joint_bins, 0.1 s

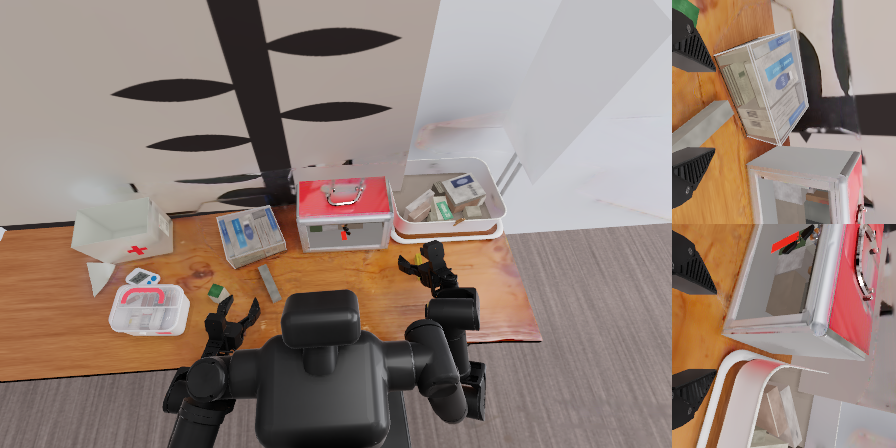R joints 16 -17 -25 -160 -6 89 38, 390 -296 209, 73 25 -64, 30 -95 -2, 71. L joints 73 18 24 -157 24 17 -3, 282 259 188, 88 -15 -46, -18 -98 -2, 71. Camera -146 -41 1357, 51 -1 -86, -6 -100 -2

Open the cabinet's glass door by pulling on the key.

124 119 118 136 61 128 77 165 119 136 151 117 156 168 131 164
